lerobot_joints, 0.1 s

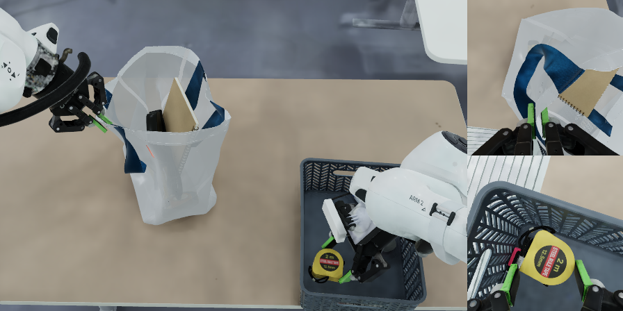R joints 27 -26 -12 -157 28 124 -108, 308 -220 84, -21 46 -86, 94 33 -5, 65. L joints -4 -8 -4 -120 -29 120 -39, 535 230 228, 9 -43 -90, 66 -65 38, 7. Camera -97 -26 1045, 56 0 -83, 0 -100 0
{"right_j1.pos": 27.3, "right_j2.pos": -25.5, "right_j3.pos": -12.0, "right_j4.pos": -156.8, "right_j5.pos": 27.9, "right_j6.pos": 124.1, "right_j7.pos": -108.5, "right_grip.pos": 82, "left_j1.pos": -3.6, "left_j2.pos": -7.5, "left_j3.pos": -4.3, "left_j4.pos": -119.9, "left_j5.pos": -29.2, "left_j6.pos": 119.6, "left_j7.pos": -39.0, "left_grip.pos": 9}

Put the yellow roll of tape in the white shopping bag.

{"right_j1.pos": 26.0, "right_j2.pos": -29.7, "right_j3.pos": -11.0, "right_j4.pos": -152.1, "right_j5.pos": 24.9, "right_j6.pos": 116.8, "right_j7.pos": -102.2, "right_grip.pos": 32, "left_j1.pos": -3.6, "left_j2.pos": -7.5, "left_j3.pos": -4.3, "left_j4.pos": -119.9, "left_j5.pos": -29.2, "left_j6.pos": 119.6, "left_j7.pos": -39.0, "left_grip.pos": 0}
